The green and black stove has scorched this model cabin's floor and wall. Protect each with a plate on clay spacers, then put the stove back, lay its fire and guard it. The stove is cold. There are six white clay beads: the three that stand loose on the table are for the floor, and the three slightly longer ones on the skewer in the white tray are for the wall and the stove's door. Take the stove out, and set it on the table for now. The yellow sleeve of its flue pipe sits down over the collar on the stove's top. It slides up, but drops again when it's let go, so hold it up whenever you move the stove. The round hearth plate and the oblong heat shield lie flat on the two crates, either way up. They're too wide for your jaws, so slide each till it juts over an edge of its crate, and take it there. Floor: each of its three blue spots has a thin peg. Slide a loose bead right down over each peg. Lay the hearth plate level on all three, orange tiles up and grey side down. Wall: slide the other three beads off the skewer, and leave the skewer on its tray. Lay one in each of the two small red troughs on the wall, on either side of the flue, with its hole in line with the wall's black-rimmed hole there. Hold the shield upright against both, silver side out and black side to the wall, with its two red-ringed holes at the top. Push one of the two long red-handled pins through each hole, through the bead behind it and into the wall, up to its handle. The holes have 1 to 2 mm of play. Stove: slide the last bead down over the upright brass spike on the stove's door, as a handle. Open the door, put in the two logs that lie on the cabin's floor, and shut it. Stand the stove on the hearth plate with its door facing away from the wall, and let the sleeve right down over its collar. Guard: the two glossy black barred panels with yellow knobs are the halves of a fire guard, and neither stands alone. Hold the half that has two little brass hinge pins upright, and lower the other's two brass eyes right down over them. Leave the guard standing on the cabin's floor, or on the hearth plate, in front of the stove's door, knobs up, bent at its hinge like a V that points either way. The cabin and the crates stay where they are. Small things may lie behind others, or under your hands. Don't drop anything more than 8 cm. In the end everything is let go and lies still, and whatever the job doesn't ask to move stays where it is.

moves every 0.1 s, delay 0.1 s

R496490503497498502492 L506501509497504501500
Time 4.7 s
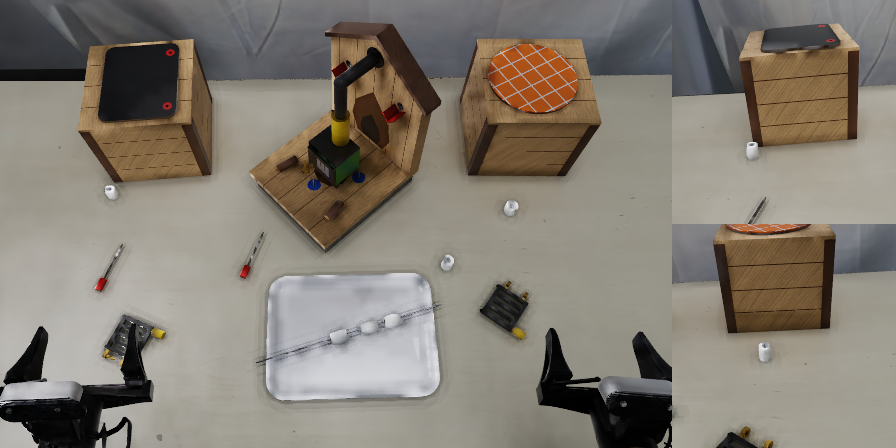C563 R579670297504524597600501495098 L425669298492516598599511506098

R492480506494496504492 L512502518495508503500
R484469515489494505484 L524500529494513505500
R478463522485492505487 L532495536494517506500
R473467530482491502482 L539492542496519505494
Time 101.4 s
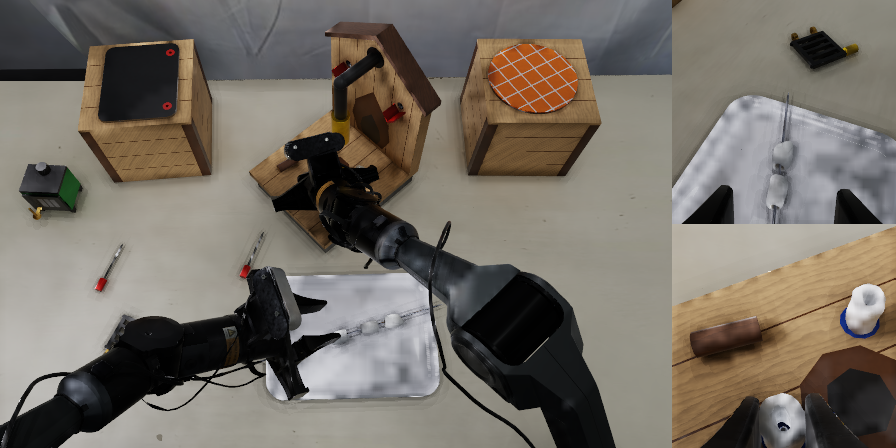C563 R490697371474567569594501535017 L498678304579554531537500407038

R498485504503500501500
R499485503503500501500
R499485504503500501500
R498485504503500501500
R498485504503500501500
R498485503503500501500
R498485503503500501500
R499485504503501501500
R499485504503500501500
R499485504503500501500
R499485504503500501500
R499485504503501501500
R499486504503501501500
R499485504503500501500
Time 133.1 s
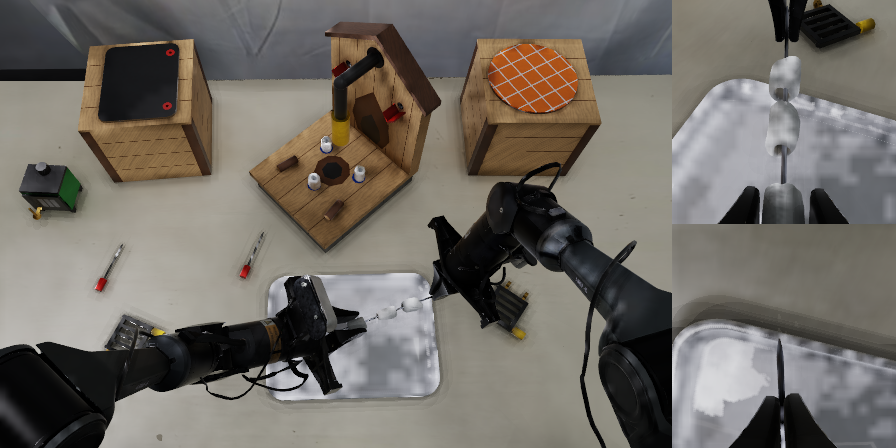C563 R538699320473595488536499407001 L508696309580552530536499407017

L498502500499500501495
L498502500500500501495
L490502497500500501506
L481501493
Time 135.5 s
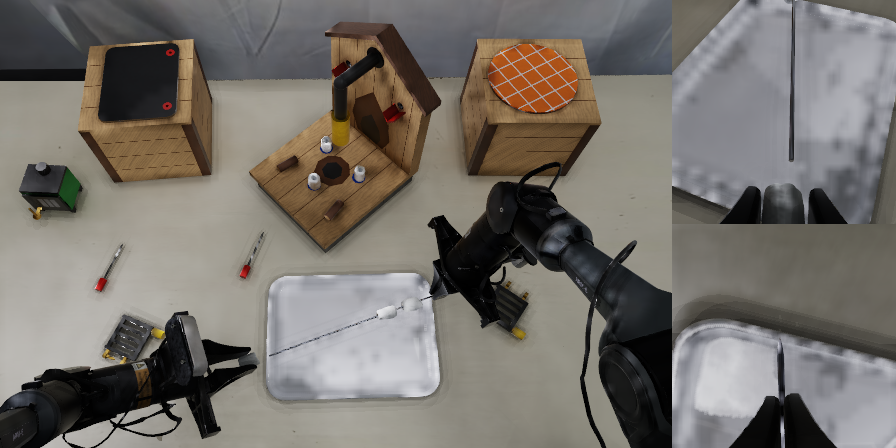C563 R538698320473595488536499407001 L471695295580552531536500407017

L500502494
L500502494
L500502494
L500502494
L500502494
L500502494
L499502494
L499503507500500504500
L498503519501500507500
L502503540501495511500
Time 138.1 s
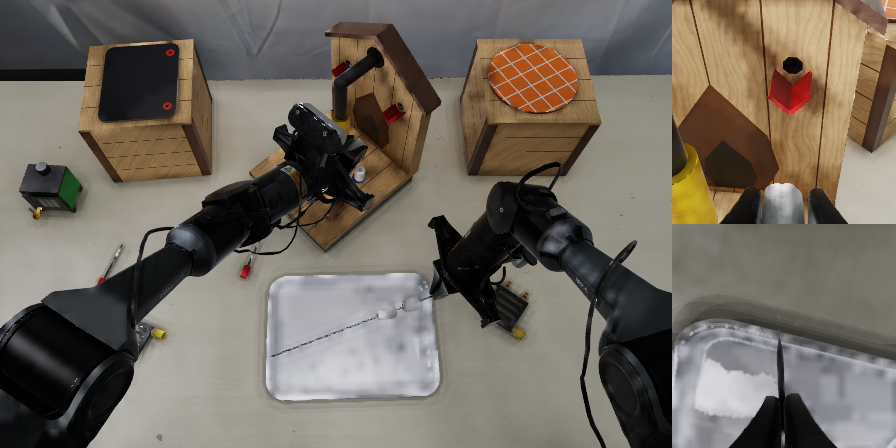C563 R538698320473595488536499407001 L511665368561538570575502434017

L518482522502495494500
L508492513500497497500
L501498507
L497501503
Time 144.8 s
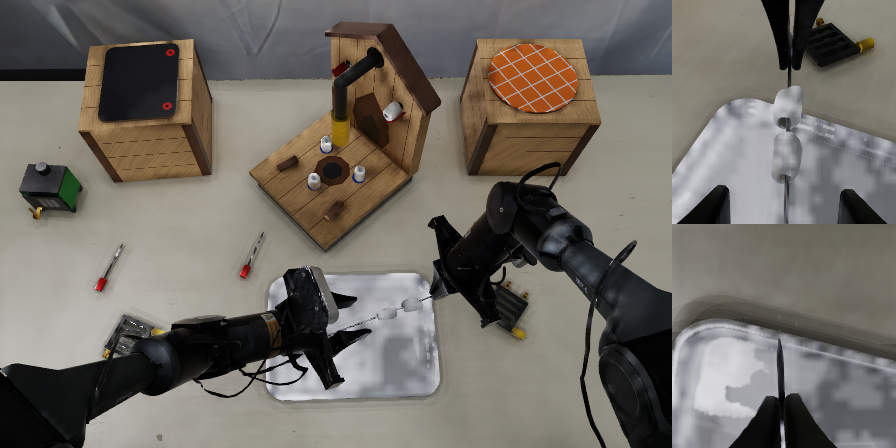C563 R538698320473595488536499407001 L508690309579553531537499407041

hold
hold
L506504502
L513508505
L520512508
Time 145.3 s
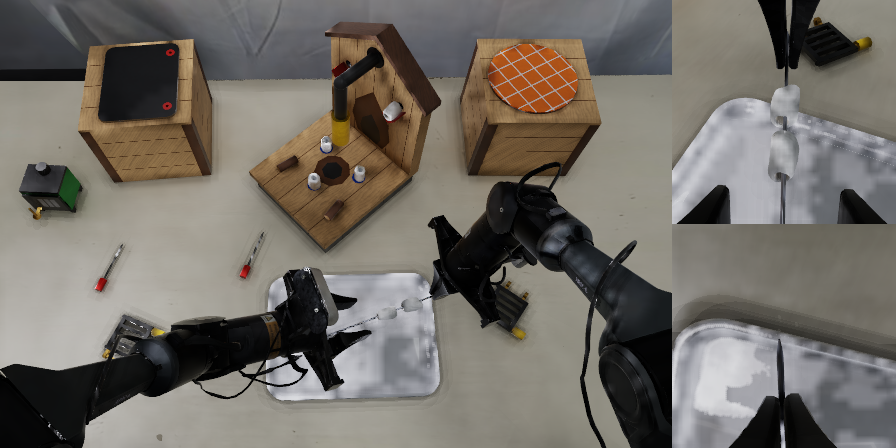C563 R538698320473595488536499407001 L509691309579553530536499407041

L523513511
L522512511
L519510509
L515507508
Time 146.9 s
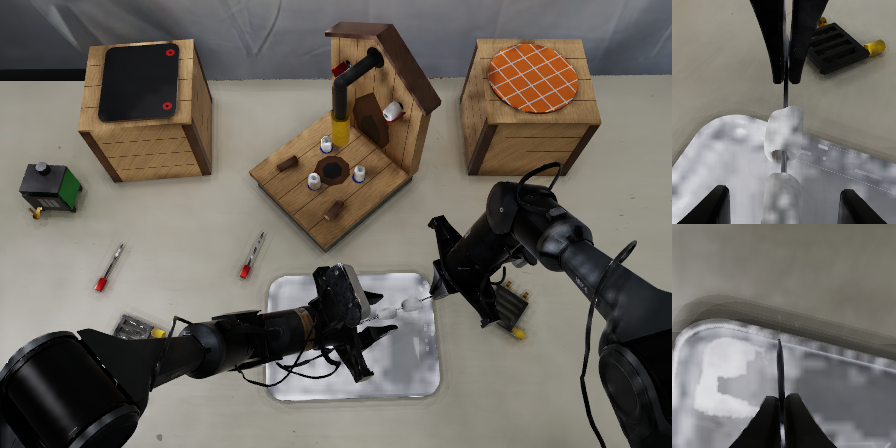C563 R538698320473595488536499407001 L518697313579553530536499407041

hold
hold
L500500500500500500495
L500500500500500500495
L500500500500500500492
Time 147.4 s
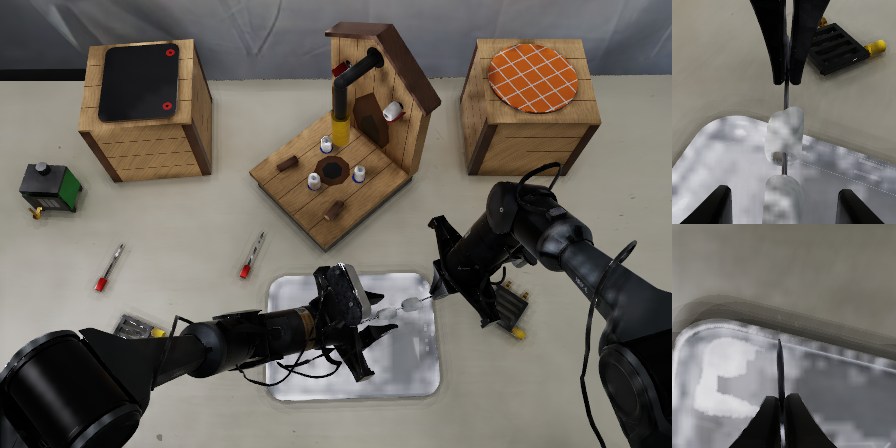C563 R538698320473595488536499407001 L518697313579553530536499407037

L500500500500500500492
L500500500500500500492
L500500500500500500492
L500500500500500500492
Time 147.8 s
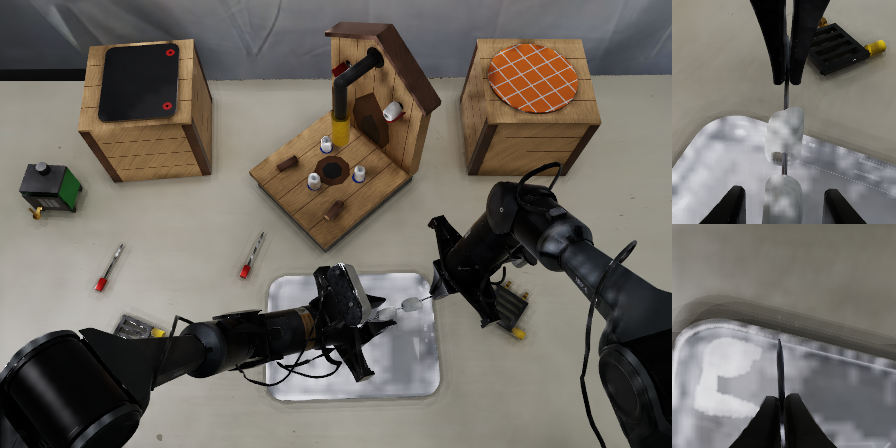C563 R538698320473595488536499407001 L518697313579553530536499407025

L500500500500500500492
L500500500500500500492
L500500500500500500492
L500500500500500500493
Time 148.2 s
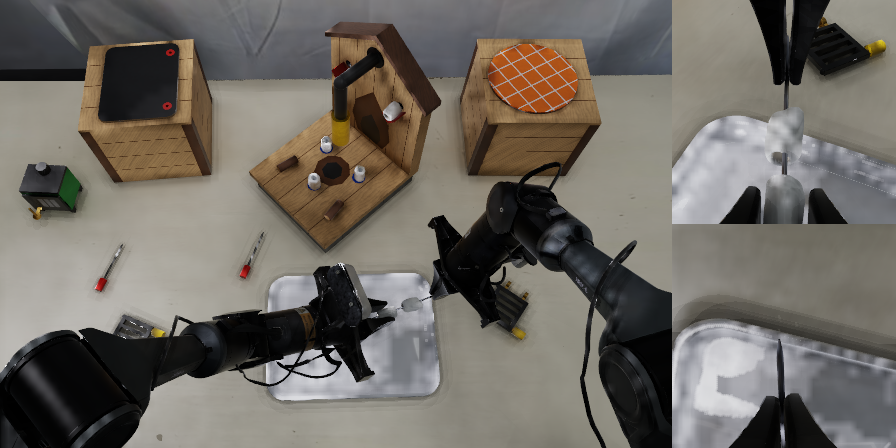C563 R538698320473595488536499407001 L518697313579553530536499407015

L500500500500500500494
L500500500500500500495
L500500500500500500495
L491500497500500500506
L482500494
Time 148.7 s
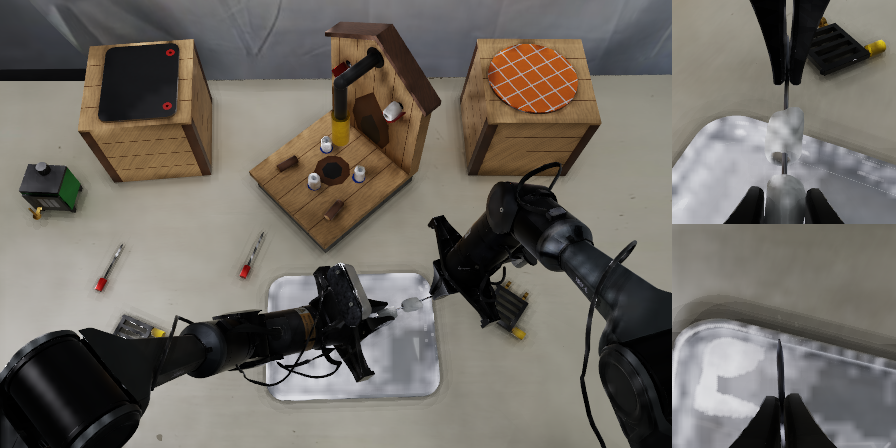C563 R538698320473595488536499407001 L518697313579553530536499407014

L473500490
L468500487
L467499486
L468499486
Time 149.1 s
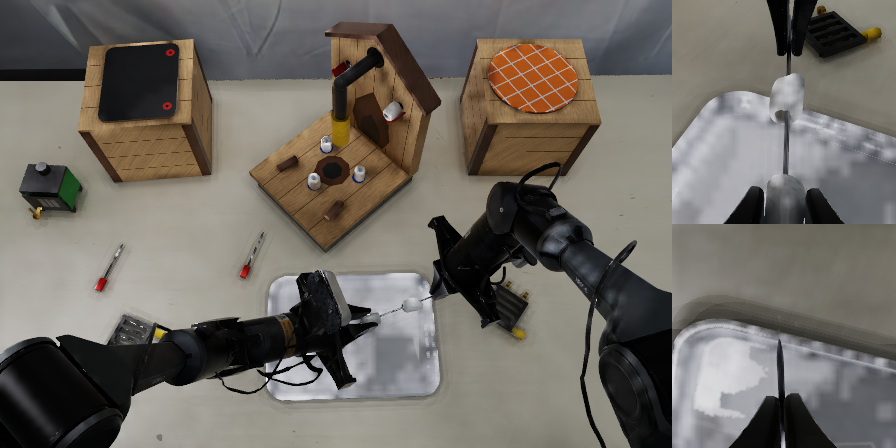C563 R538698320473595488536499407001 L510697309579553530537498407014

L468499486
L468499486
L468499486
L468499485
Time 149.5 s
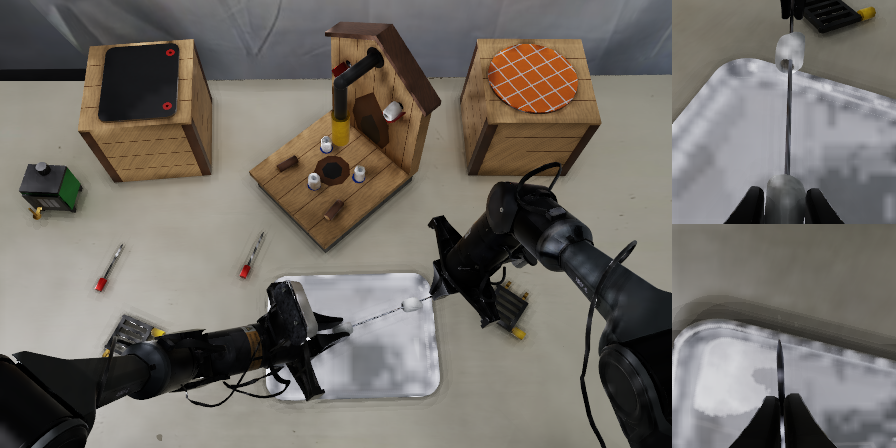C563 R538698320473595488536499407001 L500696306579553530537498407014

L468499485
L468500484
L468499484
L468499484
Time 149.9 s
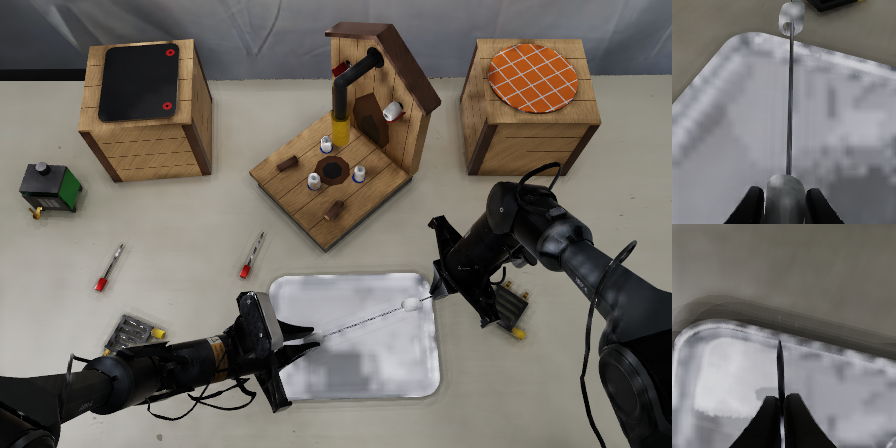C563 R538698320473595488536499407001 L489696302579553530536499407014

L469499484
L470499484
L470499484
L470499484499501501500
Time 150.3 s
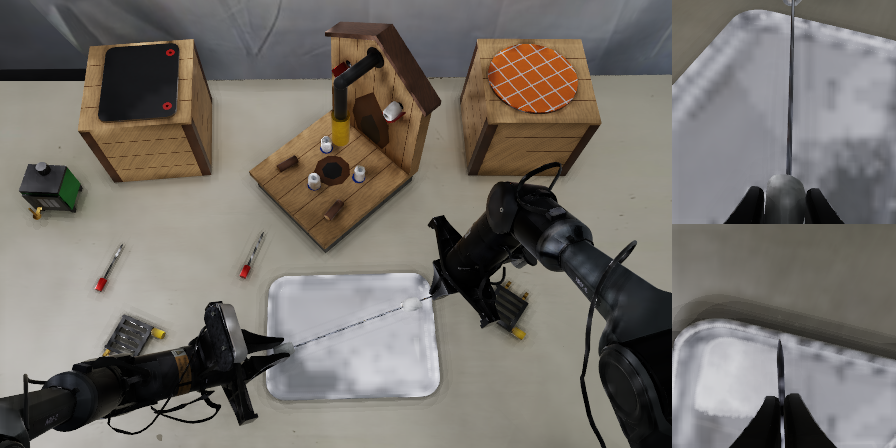C563 R538698320472595488536499407001 L479696299579552531536499407014

L473499484
L475500485
L485500488
L494501490
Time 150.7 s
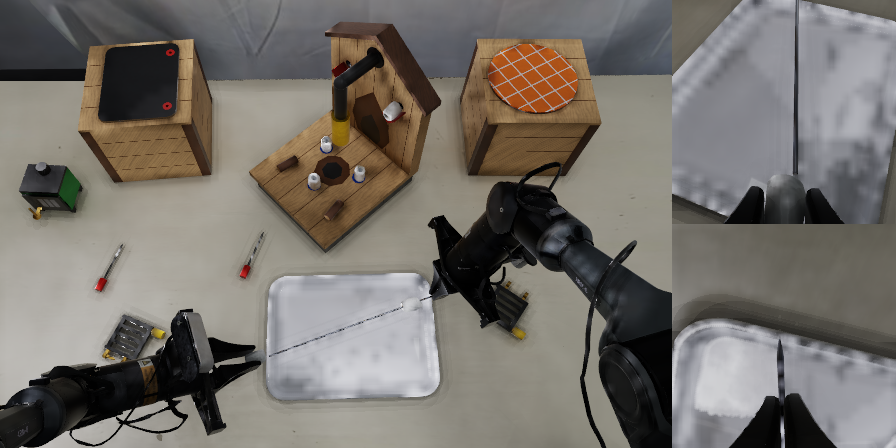C563 R538698320473595488536499407001 L470695296579553531537500407014

L499502491
L500502493
L500502493
L500502494
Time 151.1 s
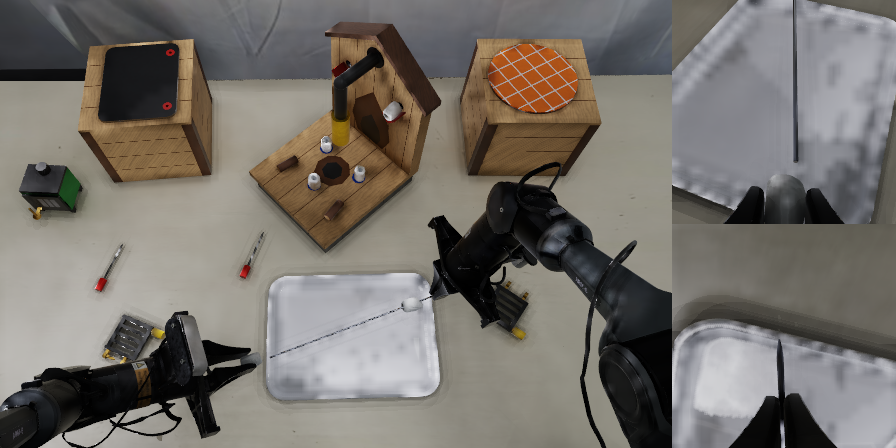C563 R538698320473595488536499407001 L470695295580552530536500407014

L500502494
L500502494
L500502494
L500502494
L500501495
L500501497
hold
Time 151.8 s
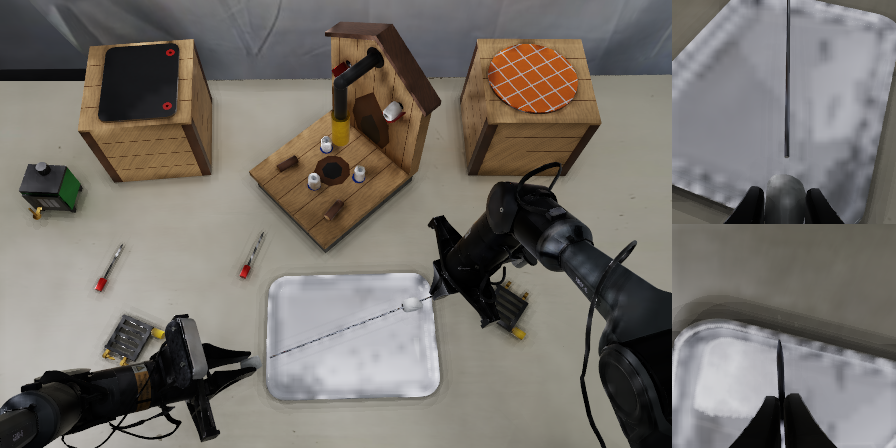C563 R538698320473595488536499407001 L471695294580553530535499407014

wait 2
L499496510504496500500
L498492521508493500500
L496488535513489501500
L493486543517487503500
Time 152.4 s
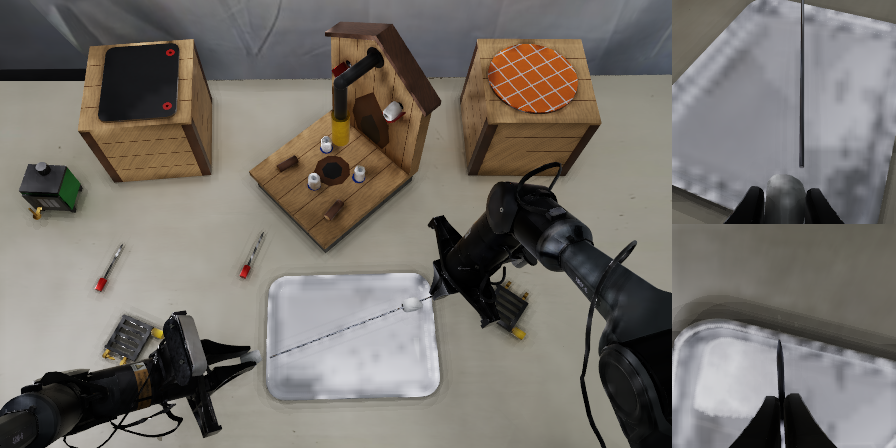C563 R538698320473595488536499407001 L470693298578550537541503409014

L489483548519485506500
L486481549519484507500
L484480548518483508500
L482479546517483509500
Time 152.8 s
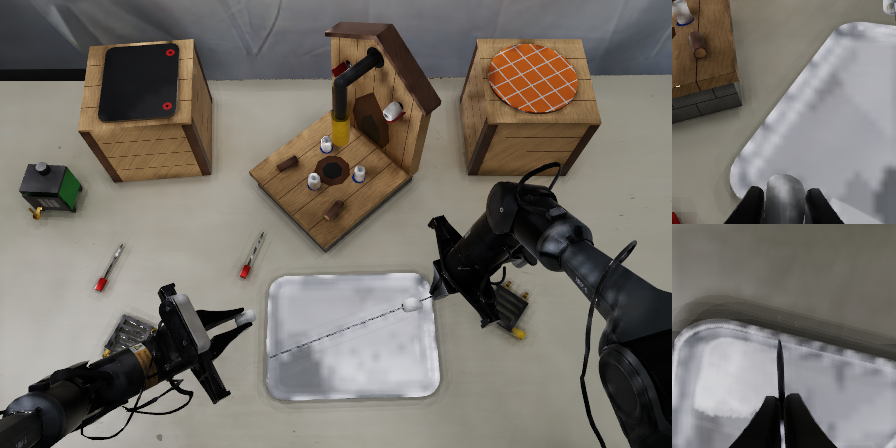C563 R538698320473595488536499407001 L467688312568545558554523419014

L479478545516483510500
L478476544515483511500
L476475543513482512500
L475473543511481512500
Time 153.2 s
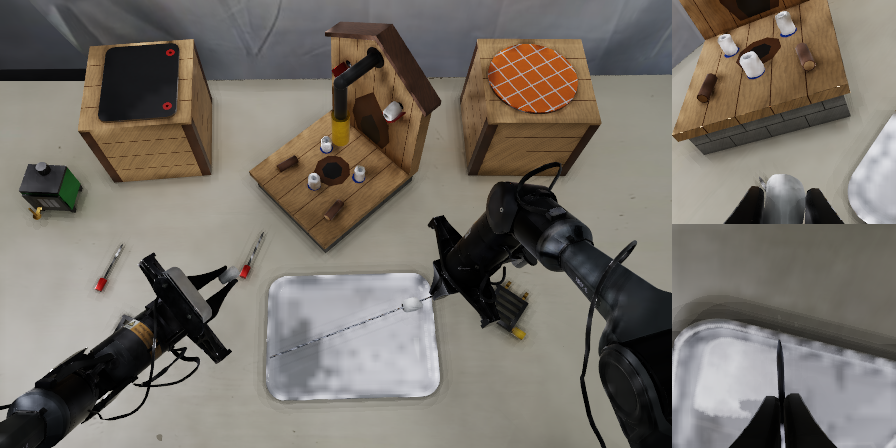C563 R538698320473595488536499407001 L461682325551541576563543435014

L475472544506480512500
L475470546502479512500
L487472549493482508500
L498474550486485505500
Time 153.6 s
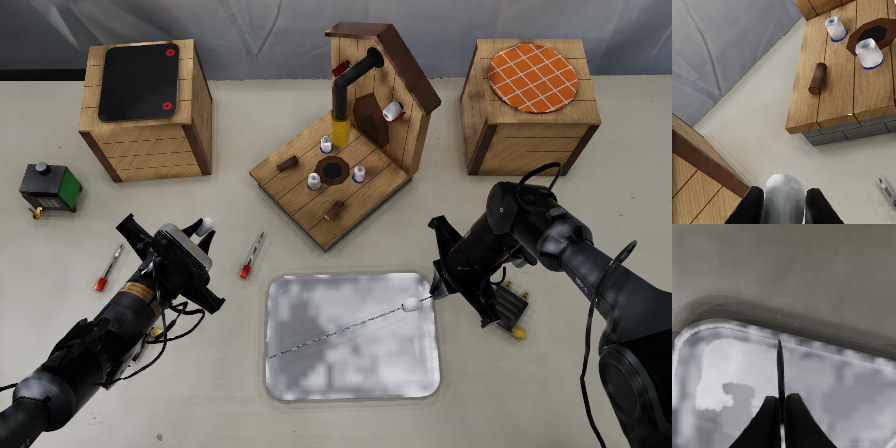C563 R538698320473595488536499407001 L453672341527542587568556452014

L518483549481493498500
L533491545478499493500
L544495541480505488500
L551495538483510486500
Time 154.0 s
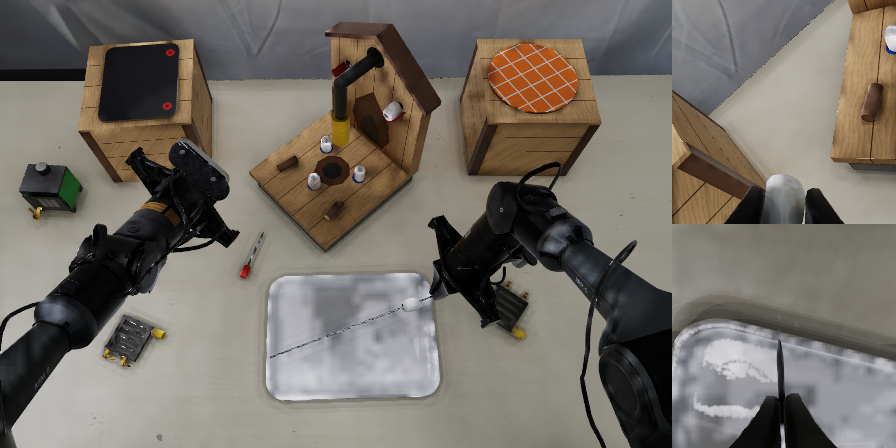C563 R538698320473595488536499407001 L459667358523558578574542447014

L555494537487513484500
L555492538489514483500
L553491537493515482500
L552490536495515481500
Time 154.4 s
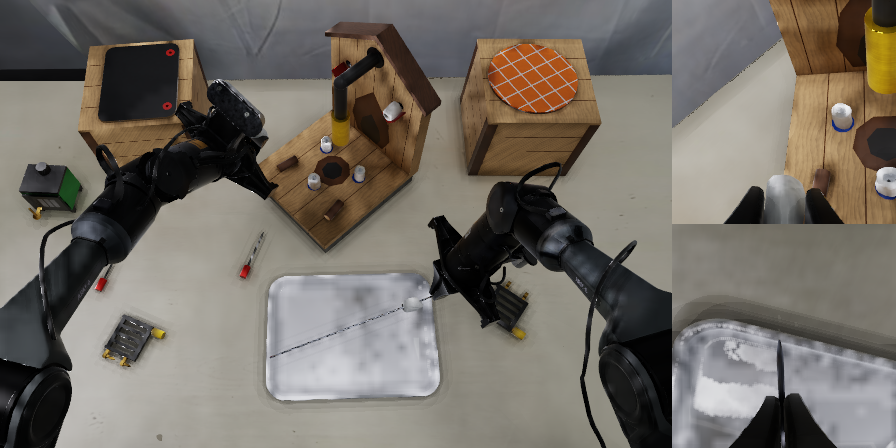C563 R538698320473595488536499407001 L477665372543561566571522433014

L547489536498515481500
L544487536499514480500
L539487535502514480500
L536486533504514480500
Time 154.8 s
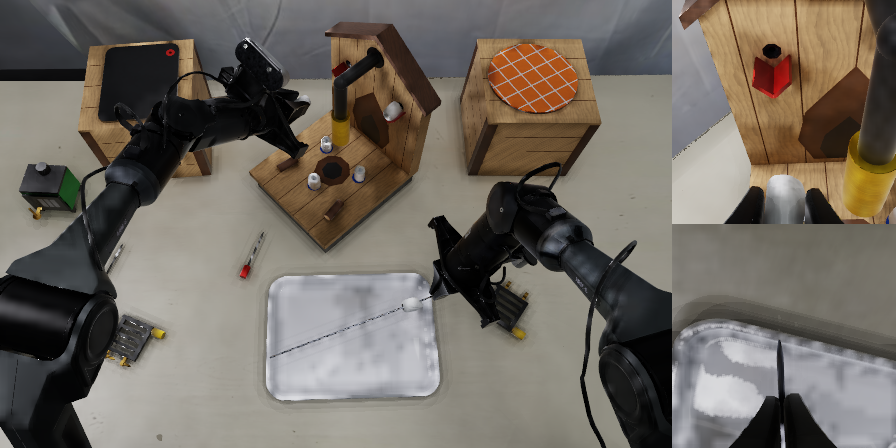C563 R538698320473595488536499407001 L490663385563550559565507424014

L528487527505512482500
L522488521505510484500
L515490510503507489500
L510491502502505494500
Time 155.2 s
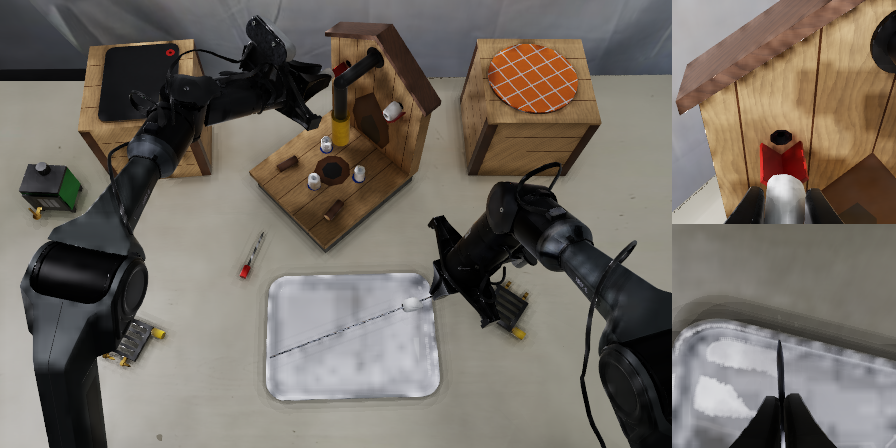C563 R538698320473595488536499407001 L496663394575537555559501419014

L507491498501504497500
L506491497501503498500
L505492497501503498500
L505494497501503498500
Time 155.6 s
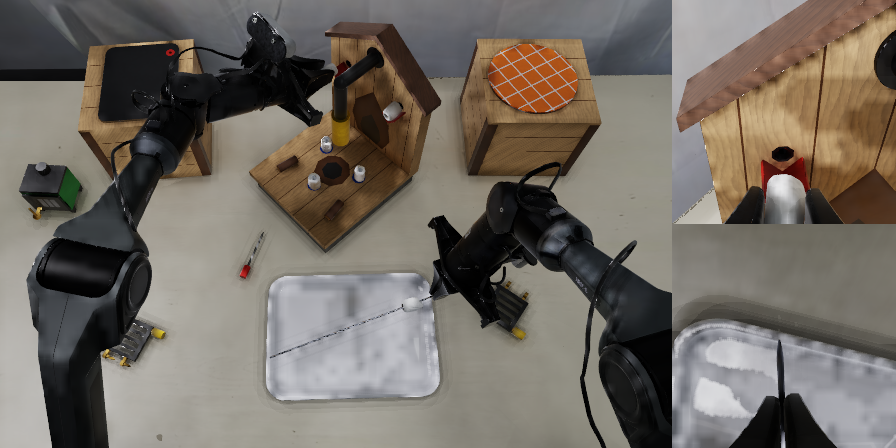C563 R538698320473595488536499407001 L497662395575536555559501419014

L505494497501503498500
L505494497501503498500
L505494497500503498500
L505494497500503498500
L504495497500502498500
L503496498
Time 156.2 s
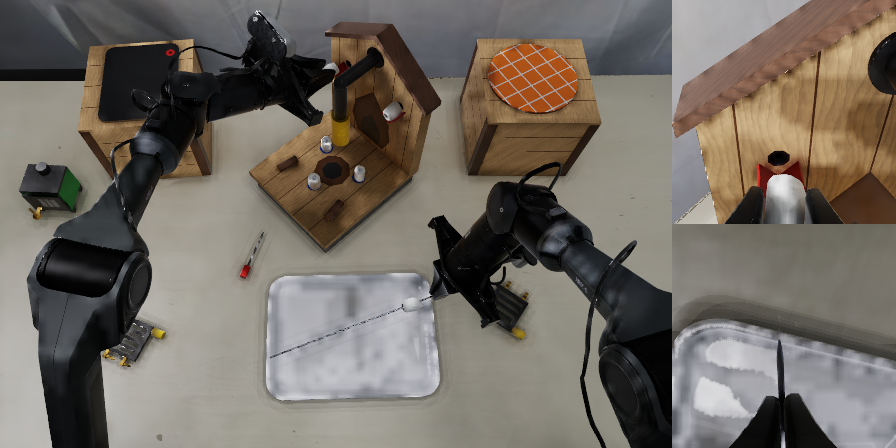C563 R538698320473595488536499407001 L497661395576535554558501419014

L503497498
L503497498
L503497498
L503497498
L503497498
L503497498
L502498499
L502498499
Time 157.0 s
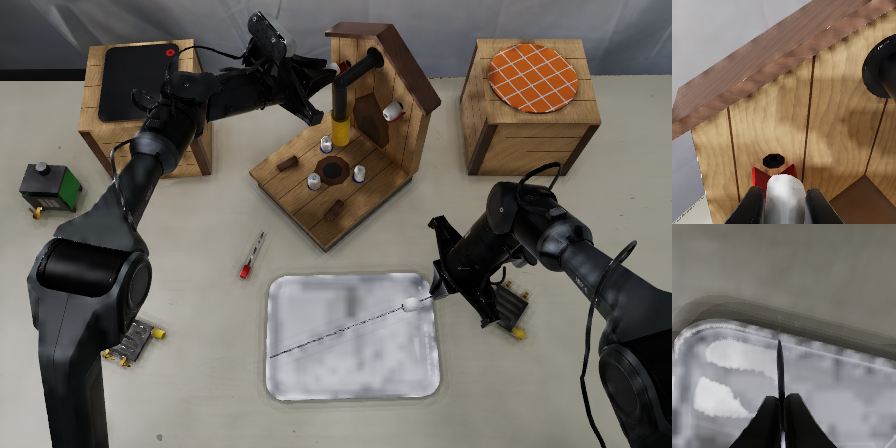C563 R538698320473595488536499407001 L497661394577535554557500418014

L501498500
L501498500
hold
hold
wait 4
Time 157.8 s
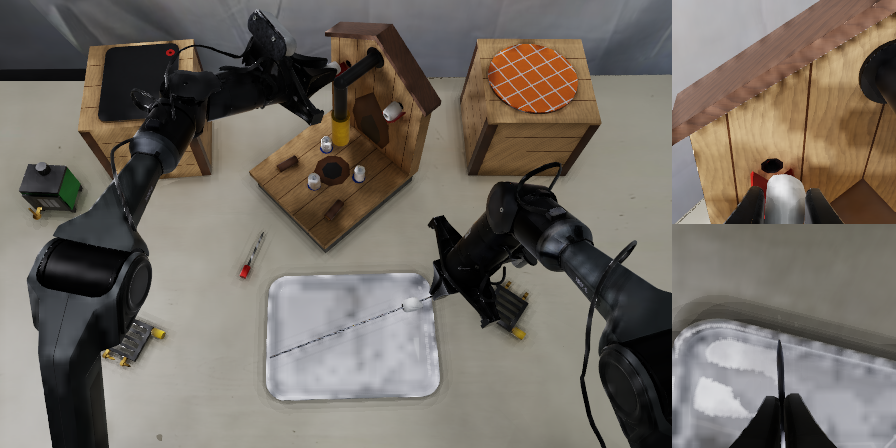C563 R538698320473595488536499407001 L498660394577534554557500418014

hold
R500495499500507499499 L504503504
R500490498500514498499 L508504508
R499486497500520498499 L510506510
R499485496500522498499 L511507509
R500485495501523498499 L510506506
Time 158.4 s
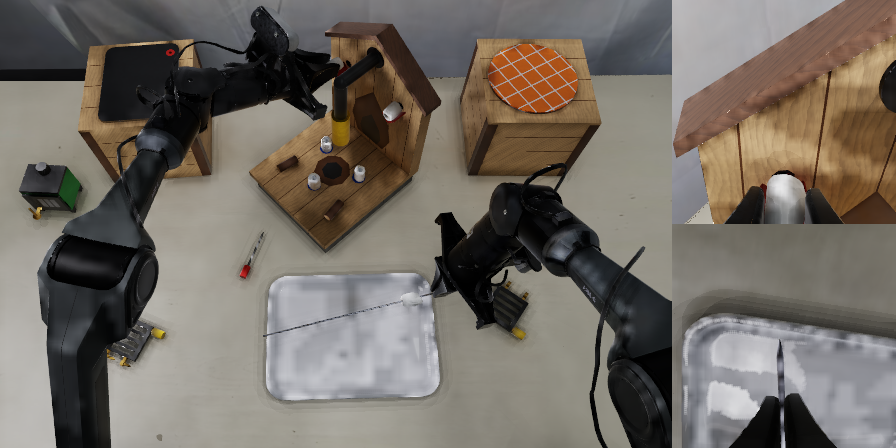C563 R537694319473596493519498402001 L500661397578533554557499418014

R500485496501524499499 L508505505
R500486496501523499499 L506504504
R500487497501521500499 L505503505
R500493498501513500499 L503503503
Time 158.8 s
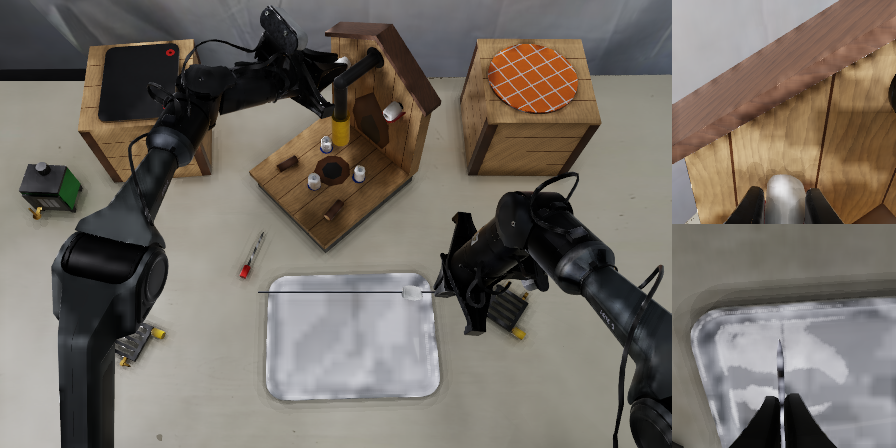C563 R537689317473596500493498400001 L502662399578534553557498418014

R500497500501506500499 L502502502
L502502501501500501521
L502502501501500501521
L502502500501500501512
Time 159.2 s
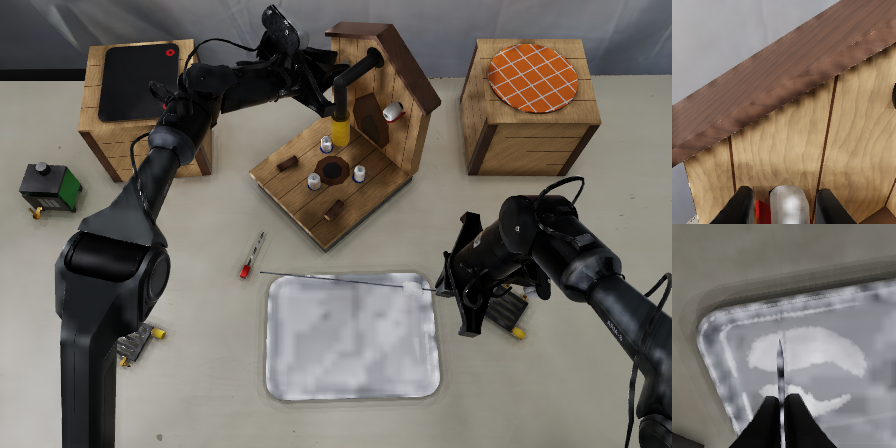C563 R538688317473596501488498401001 L502663399578534553557498418033

hold
hold
hold
hold
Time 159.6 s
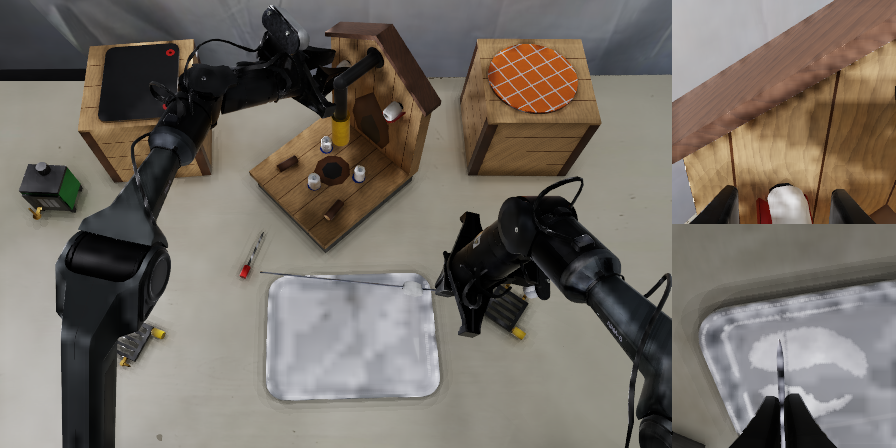C563 R537688317473596502488499401001 L502663399578534553556498417034

hold
hold
hold
hold
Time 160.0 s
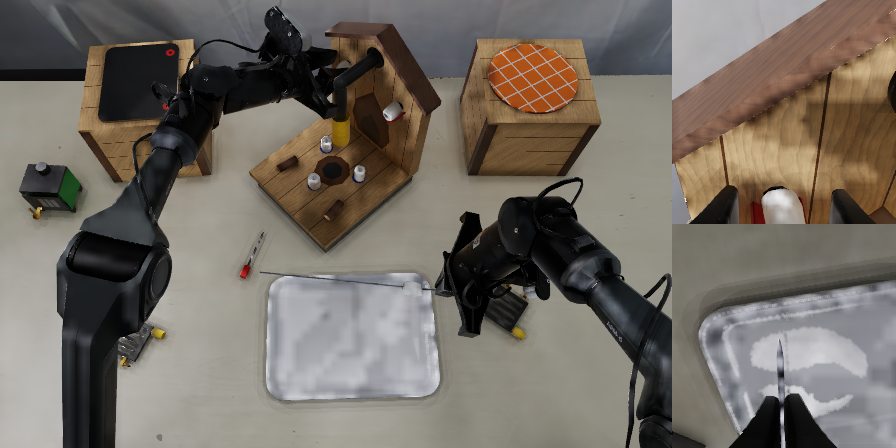C563 R537688317473596502488499401001 L503663399578534553556499417034

L497495498
L494490495
L486488488
L478486482
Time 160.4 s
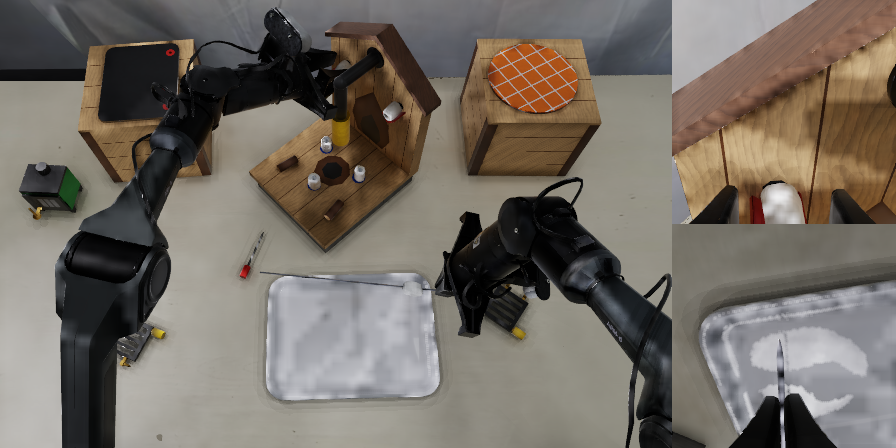C563 R537688317473596502488499401001 L502663397578535552556498417034

L473486476496494499500
L470485474490489497500
L474484472486485496500
L477484471485483495500
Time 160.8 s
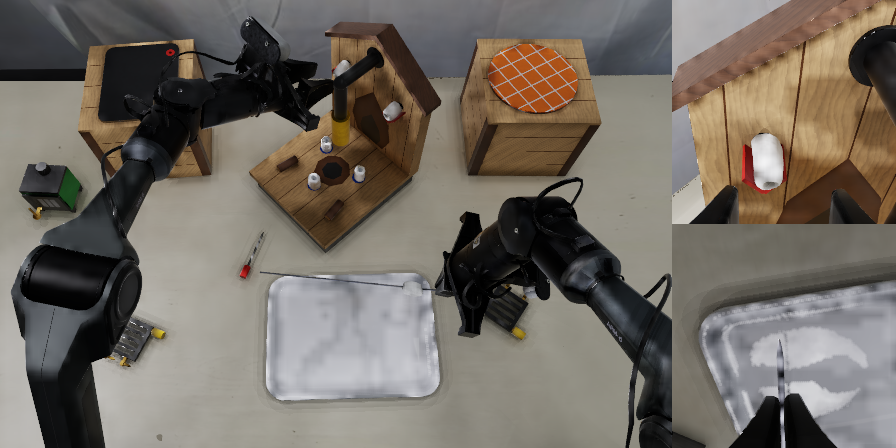C563 R537688317473596502488499401001 L493659388573538556564490423034

L482487466485482494500
L486490460485482494500
L491492454486482493500
L493492450487481493500
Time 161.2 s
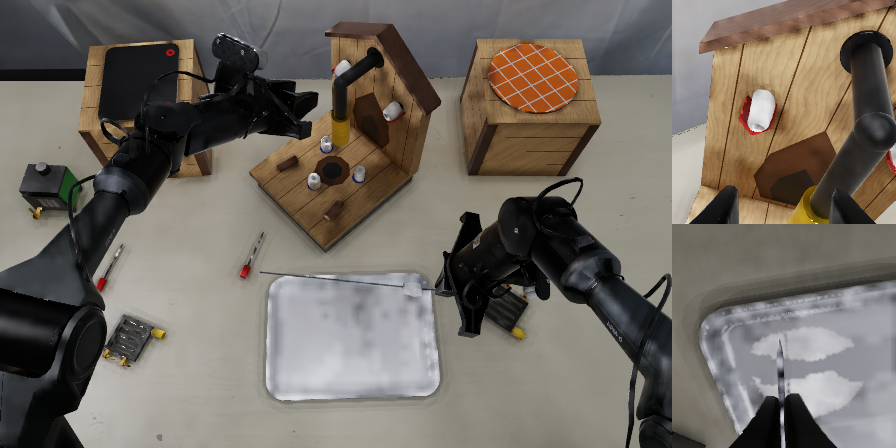C563 R537688317473596502488499401001 L488655375564544563577473442034

L498493445489481491500
L501494441490481489500
L506497440491482486506
L510498441492483484506
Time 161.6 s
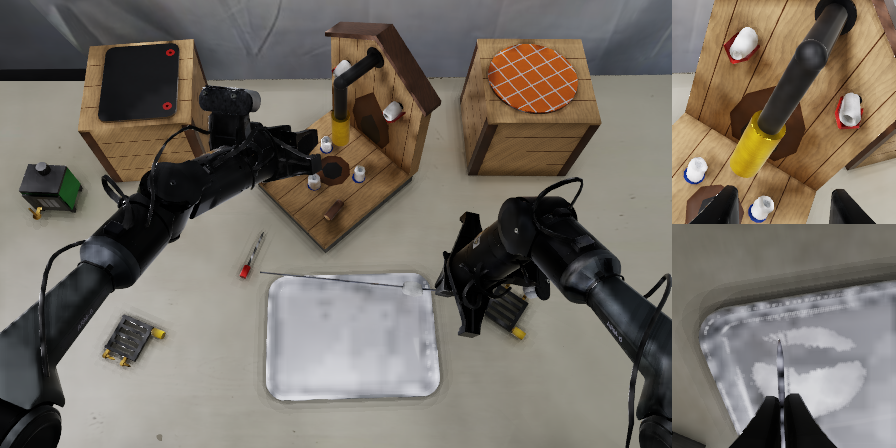C563 R537688317473596502488499401001 L490654355555546570583458463037

L514499447493485482500
L517500453493487480500
L519502460493488479500
L521503465494489478500
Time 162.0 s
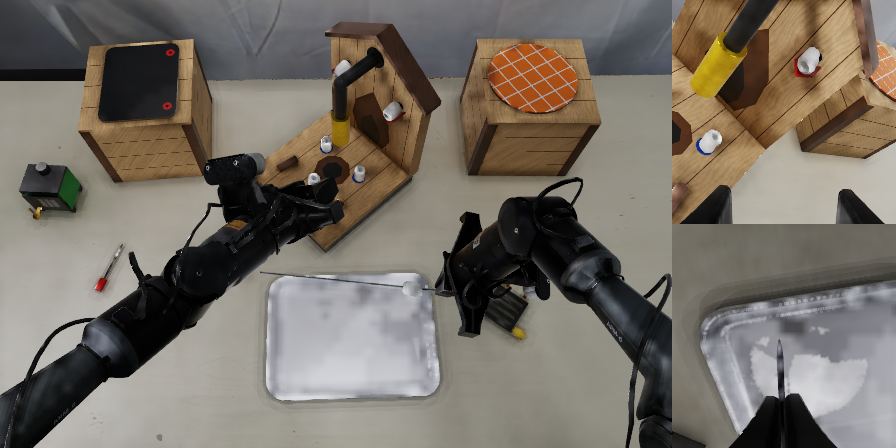C563 R537688317473596502488499401001 L496655337552542574577439481039

L523504469494491479500
L523505472493492480500
L523508476492492480500
L523512478491492480500
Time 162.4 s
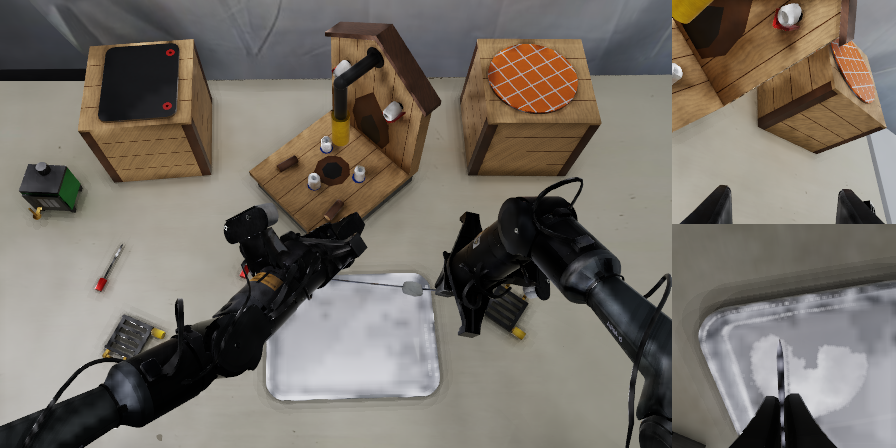C563 R537688317473596502488499401001 L505657326554536576561421493039

L523518481489492480500
L523522482489492481500
L522525483489492482500
L521526484489492483500
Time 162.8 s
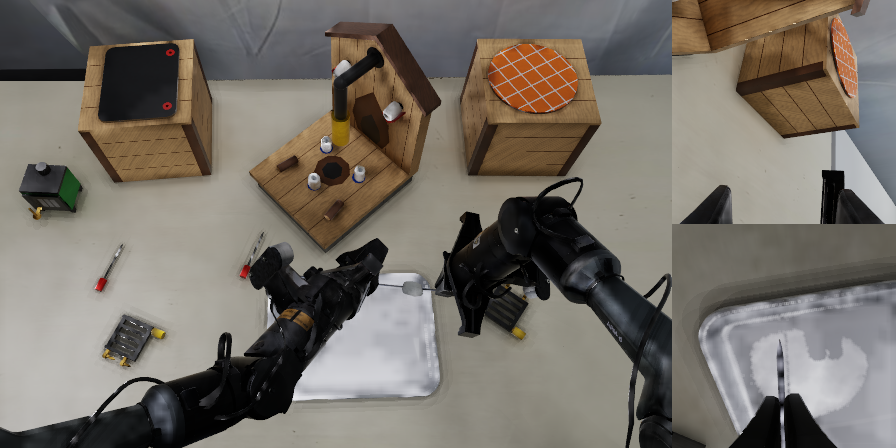C563 R537688317473596502488499401001 L512664319555534577541410511039

L520529486489492483500
L518531486489492483500
L516534487489491483500
L515535488489491484500
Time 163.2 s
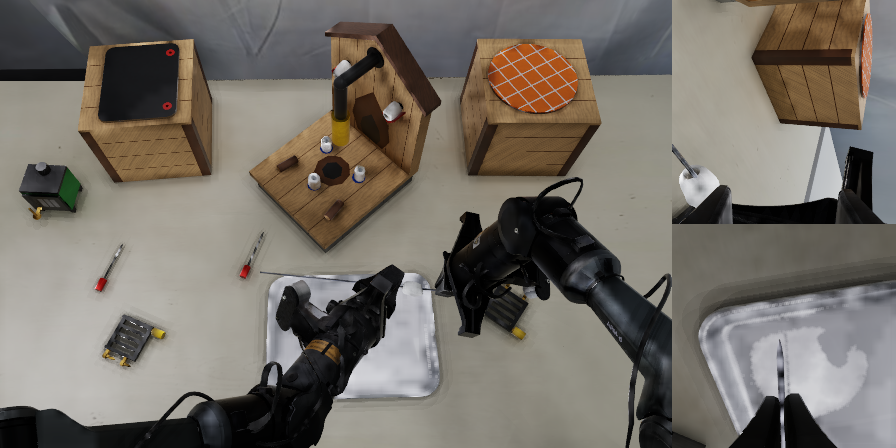C563 R537688317473596502488499401001 L518675314553535577521406528039

L511531490490492486500
L509527493492493488500
L505516496496495493500
L503507499499498496500
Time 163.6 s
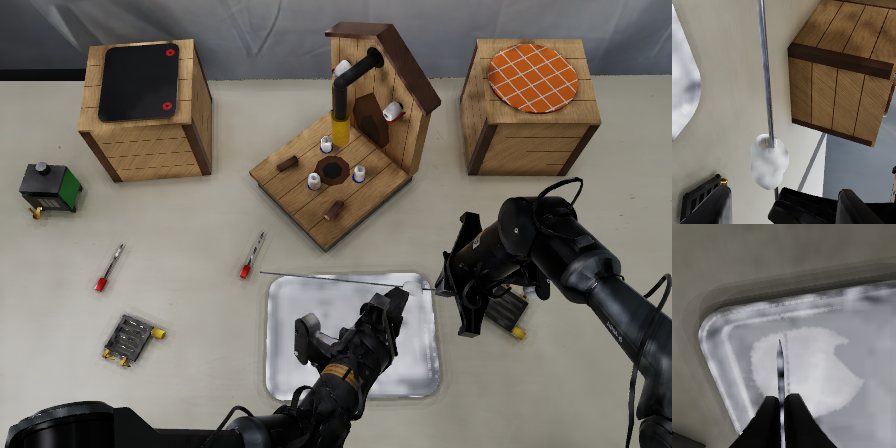C563 R537688317473596502488499401001 L521684311550537578505408540039

L502501500
L502500501
L502500501
L502500501
